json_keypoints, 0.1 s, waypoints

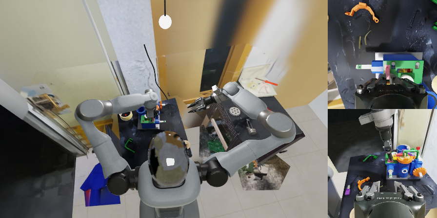R 437 -184 266, 0 81 -59, 100 -4 -6, 36. L 468 65 138, 14 -1 -99, 7 100 0, 9. Camera -173 16 1247, 54 -3 -84, -8 -100 -2
{"right": {"points": [437.5, -281.2, 336.0, 409.0, -182.9, 267.3, 465.2, -185.3, 263.7]}, "left": {"points": [451.3, 66.4, 256.4, 468.6, 79.0, 137.5, 466.5, 50.5, 137.6]}}

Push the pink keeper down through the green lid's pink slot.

{"right": {"points": [436.8, -281.3, 336.1, 408.0, -183.2, 267.1, 464.8, -185.6, 263.4]}, "left": {"points": [452.1, 66.1, 253.5, 468.2, 74.8, 134.5, 466.7, 54.8, 134.5]}}
